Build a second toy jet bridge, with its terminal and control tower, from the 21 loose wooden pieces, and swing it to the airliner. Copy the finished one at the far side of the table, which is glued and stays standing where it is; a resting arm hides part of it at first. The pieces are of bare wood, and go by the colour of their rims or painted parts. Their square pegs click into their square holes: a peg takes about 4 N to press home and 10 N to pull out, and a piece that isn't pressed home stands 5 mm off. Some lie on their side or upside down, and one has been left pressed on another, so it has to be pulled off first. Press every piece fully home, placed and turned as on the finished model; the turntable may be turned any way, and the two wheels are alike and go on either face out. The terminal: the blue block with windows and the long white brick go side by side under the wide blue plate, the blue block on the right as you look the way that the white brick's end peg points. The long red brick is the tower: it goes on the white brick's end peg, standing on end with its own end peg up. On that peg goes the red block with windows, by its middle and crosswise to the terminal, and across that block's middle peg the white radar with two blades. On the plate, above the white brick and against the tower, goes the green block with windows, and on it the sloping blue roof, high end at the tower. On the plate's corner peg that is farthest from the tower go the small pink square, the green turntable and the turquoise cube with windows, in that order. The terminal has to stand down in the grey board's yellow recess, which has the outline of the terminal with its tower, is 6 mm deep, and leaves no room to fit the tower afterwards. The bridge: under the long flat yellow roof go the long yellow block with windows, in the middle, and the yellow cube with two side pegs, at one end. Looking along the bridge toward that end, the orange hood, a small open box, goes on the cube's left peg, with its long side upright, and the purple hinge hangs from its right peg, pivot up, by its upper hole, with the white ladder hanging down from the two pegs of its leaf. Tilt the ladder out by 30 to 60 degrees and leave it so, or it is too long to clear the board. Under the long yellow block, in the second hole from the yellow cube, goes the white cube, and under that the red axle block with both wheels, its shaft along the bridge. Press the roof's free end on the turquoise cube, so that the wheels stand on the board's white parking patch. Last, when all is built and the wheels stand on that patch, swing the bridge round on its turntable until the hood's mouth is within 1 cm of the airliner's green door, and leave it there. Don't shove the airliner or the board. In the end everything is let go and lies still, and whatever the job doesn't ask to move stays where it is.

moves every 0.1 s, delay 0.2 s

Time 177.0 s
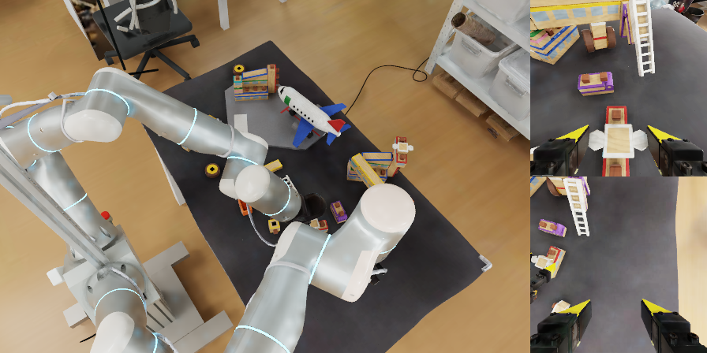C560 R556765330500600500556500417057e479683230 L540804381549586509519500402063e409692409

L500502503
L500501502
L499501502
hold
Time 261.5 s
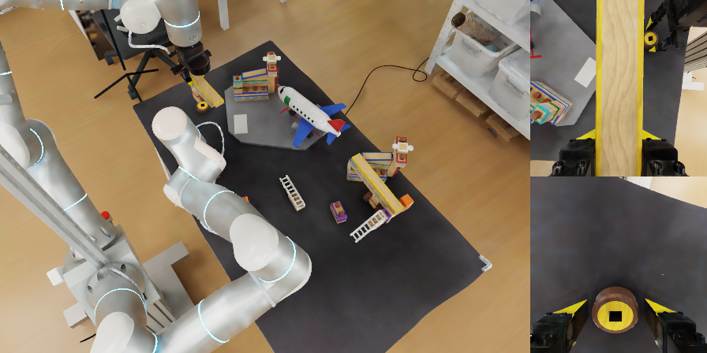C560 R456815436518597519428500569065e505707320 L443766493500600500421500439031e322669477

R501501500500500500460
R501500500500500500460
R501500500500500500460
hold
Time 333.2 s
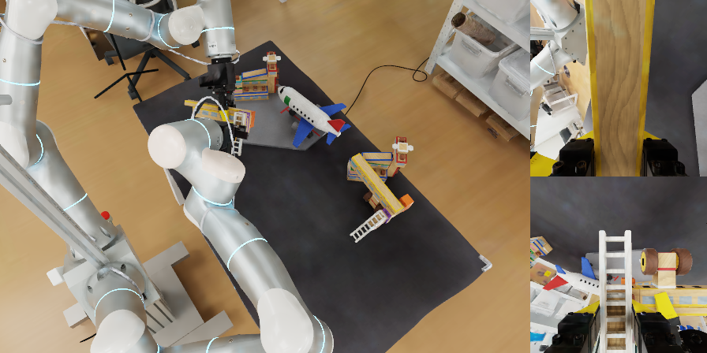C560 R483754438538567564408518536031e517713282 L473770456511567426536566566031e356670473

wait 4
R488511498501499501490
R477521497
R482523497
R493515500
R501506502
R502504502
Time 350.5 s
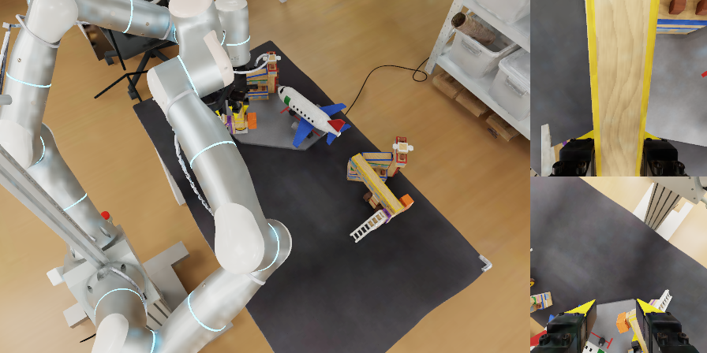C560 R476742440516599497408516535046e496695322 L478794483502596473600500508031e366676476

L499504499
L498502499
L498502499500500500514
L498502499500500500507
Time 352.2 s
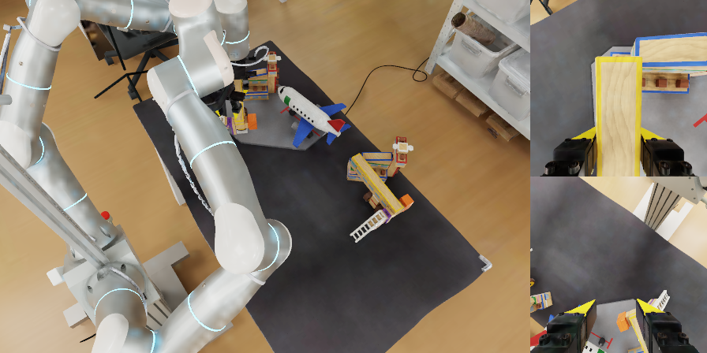C560 R476742440516599497408516535046e496695322 L476793507500600500600500507039e368675473

L501499504
L500500501500500500461
L500500500500500500461
L500500500500500500469
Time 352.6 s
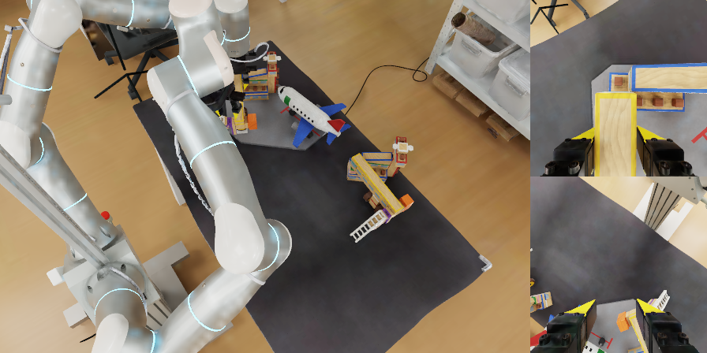C560 R476742440516599497408516535046e496695322 L477793511500600503600500506031e369675472

L500500500500500500469
L500500500500500500469
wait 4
L499502499497500500490
L499504499495500500490
L498507500496500501490
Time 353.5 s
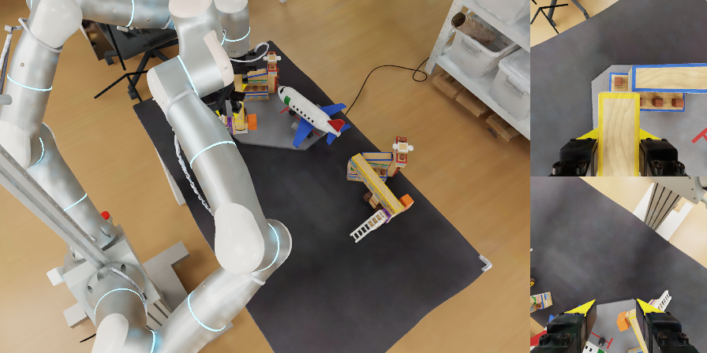C560 R476742440516599497408516535046e496695322 L477793510500600502600500506031e369675472

L497509500
L498506499
L498505499
L498505499
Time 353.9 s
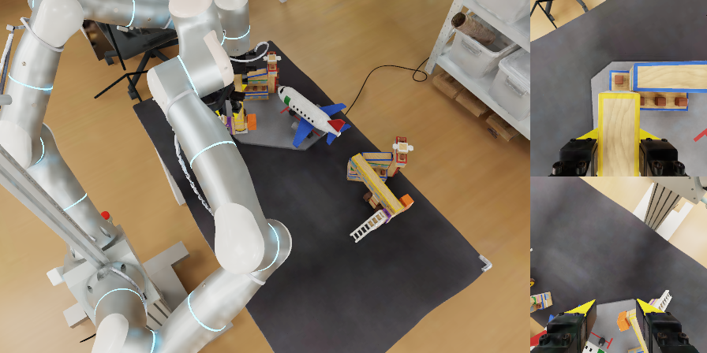C560 R476742440516599497408516535046e496695322 L477794510500600499600500506031e369676474

L498505499
L499502500
L501499500500500500490
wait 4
L500500500500500499514
L500500500500500499507
L499500500499500500506
hold
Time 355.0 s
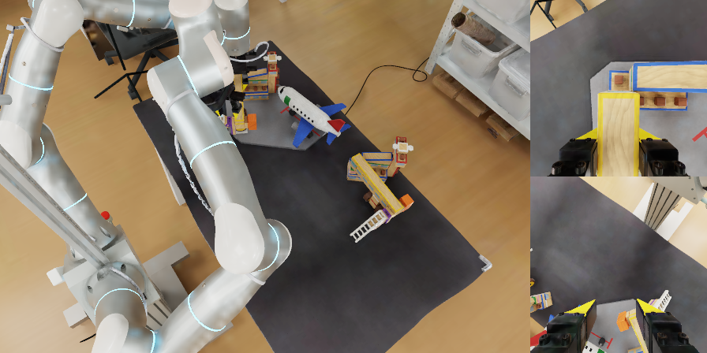C560 R476742440516599497408516535046e496695322 L477794510501600499600500506040e369676474

hold
hold
L501500485
L502499471501500500500
L503499460
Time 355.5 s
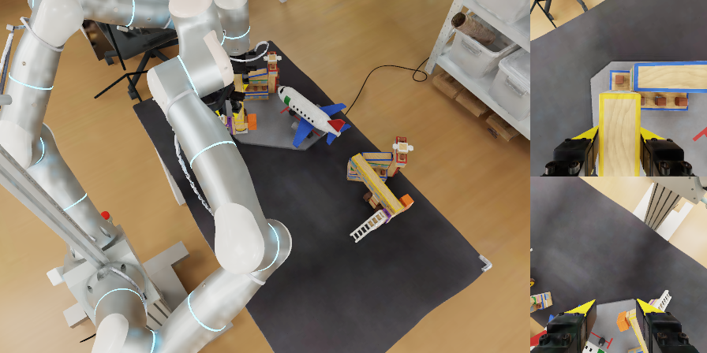C560 R476742440516599497408516535046e496695322 L477794510500600499600500507039e369676474

L504497457
L502498472
L501499487
L500500498
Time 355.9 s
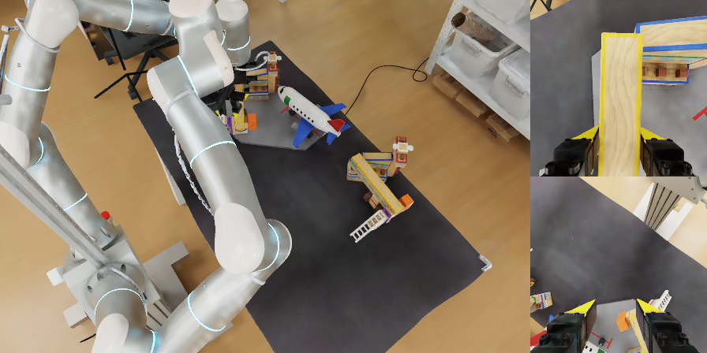C560 R476742440516599497408516535046e496695322 L477794498500600500600500507039e369674470

hold
hold
L500500500500501500492
L501500500500501500492
L502500500500499500495
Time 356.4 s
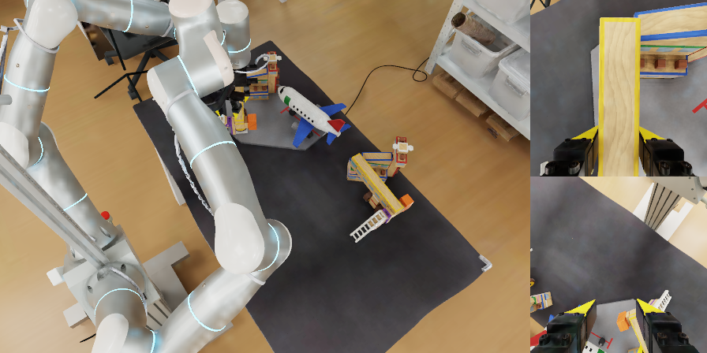C560 R476742440516599497408516535046e496695322 L478794496500600500600500506036e369673470

L503500500500498500500
L505500500500495500500
L506500501500492500500
L509500501500491500500
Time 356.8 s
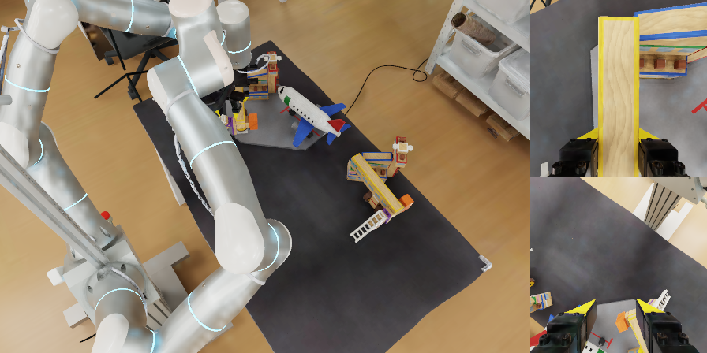C560 R476742440516599497408516535046e496695322 L479794496500600499599500510032e370674469

L511500502500489500500
L513500503500487500500
L513500504501486500500
L514500505501485501500
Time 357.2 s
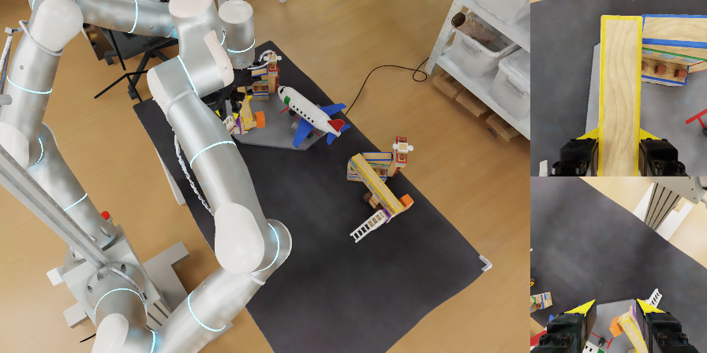C560 R476742440516599497408516535046e496695322 L482794496501600499597500525032e372674468

L514500506500485501500
L514500507500485500500
L513500508501485500500
L511502509501487500500
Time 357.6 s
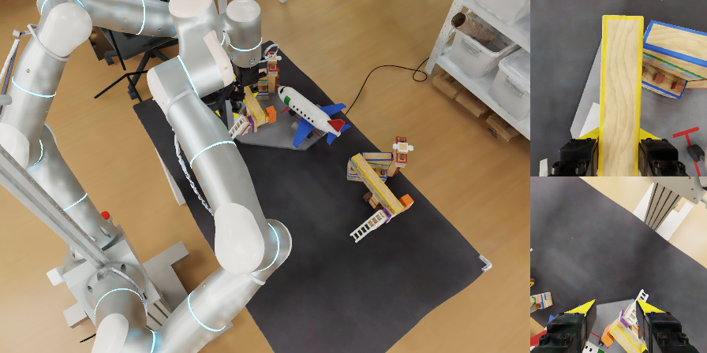C560 R476742440516599497408516535046e496695322 L488793498500600499587500549032e378676466

L510502509500488500500
L507502508500490500500
L506501508500492501500
L504501505500494501500
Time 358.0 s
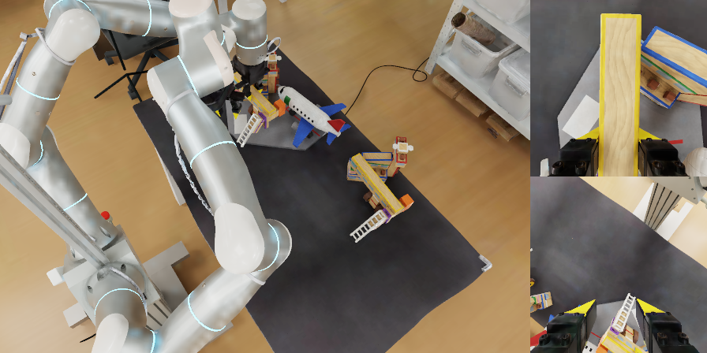C560 R476742440516599497408516535046e496695322 L492794501501600500577500564032e382678465

L503501505501496500500
L501501503
hold
hold
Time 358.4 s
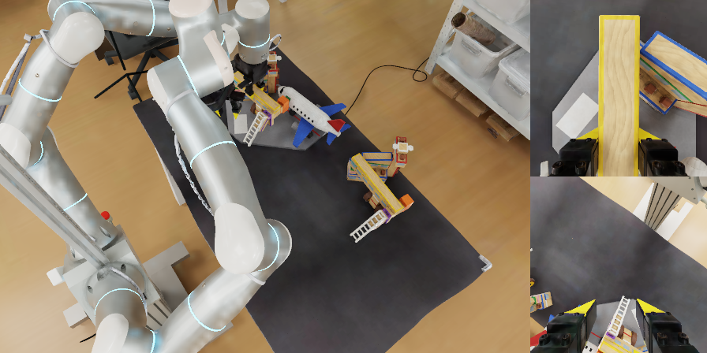C560 R476742440516599497408516535046e496695322 L493794502500600500573500569032e383679464

hold
L500500501500500500519
L500500501500500500519
L500500500500500500511
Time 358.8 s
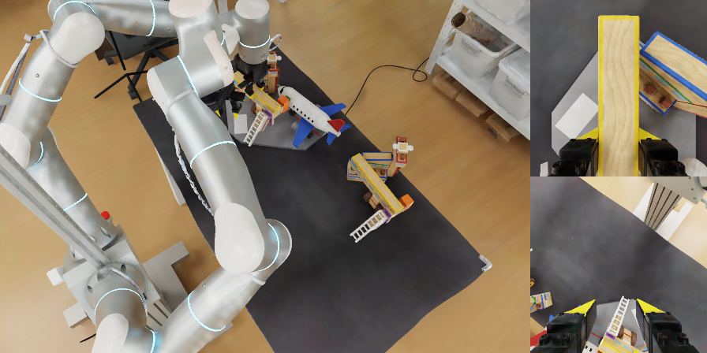C560 R476742440516599497408516535046e496695322 L493794502500600500573500569039e383679464

hold
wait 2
L500484500
L500468500
L510455496500510498500
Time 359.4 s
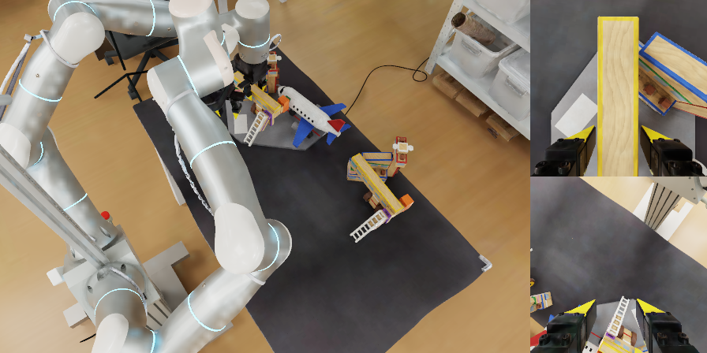C560 R476742440516599497408516535046e496695322 L492793502499600500573501569049e383678464

L517453492500519498500
L525464483500529498500
L531473477501537498500
L532480472500539499500
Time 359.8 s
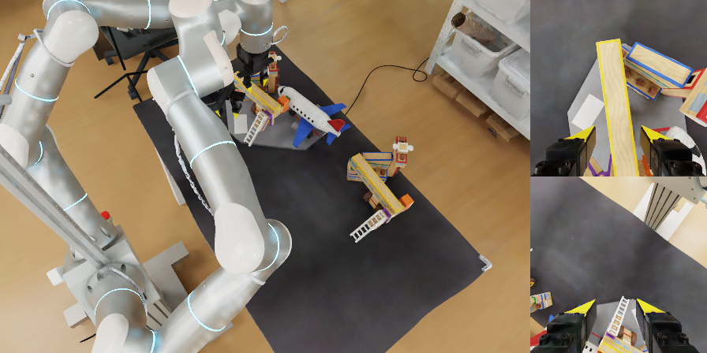C560 R476742440516599497408516535046e496695322 L496778499499600500589501547049e382677462

L532483472499539499500
L532483474499539499500
L532483475500539499500
L528486479500530499500
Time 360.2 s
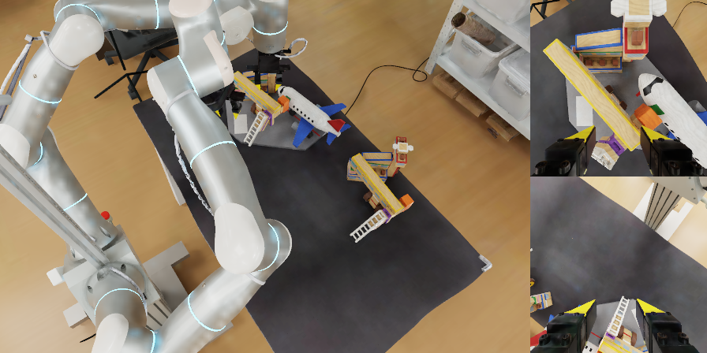C560 R476742440516599497408516535046e496695322 L506771489499600500599501488049e387680461

L522489482500521499500
L512495492500511499500
L505499497
hold
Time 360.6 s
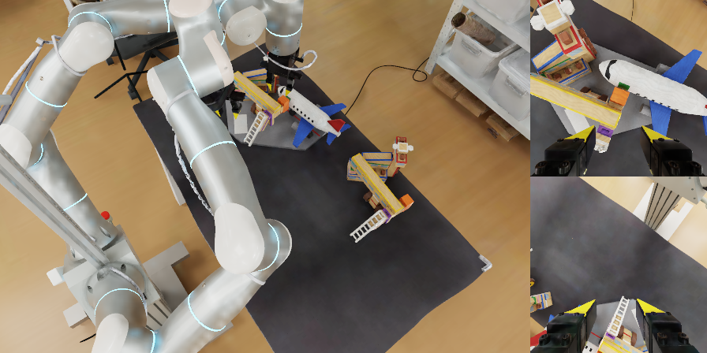C560 R476742440516599497408516535046e496695322 L514767483500600500590500456049e392684460

hold
hold
hold
hold
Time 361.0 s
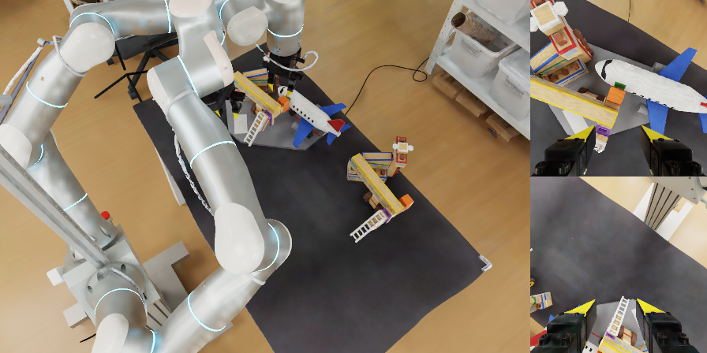C560 R476742440516599497408516535046e496695322 L514767483500600500590500456049e392684459

hold
hold
hold
hold
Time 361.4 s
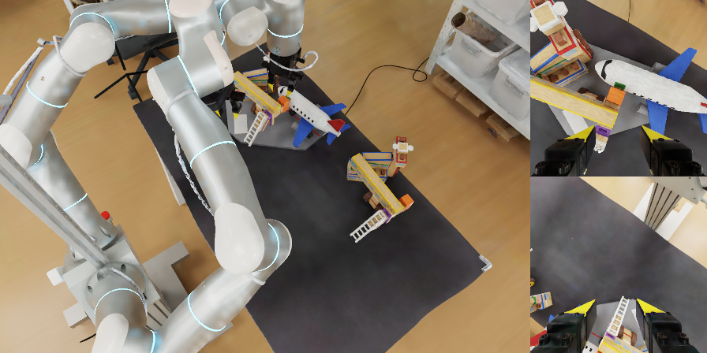C560 R476742440516599497408516535046e496695322 L514767483500600500590500456049e392684460

hold
hold
hold
hold
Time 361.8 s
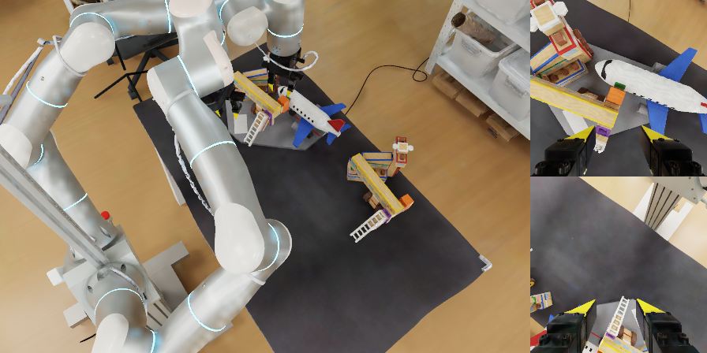C560 R476742440516599497408516535046e496695322 L514767483500600500590500456049e392684460

done
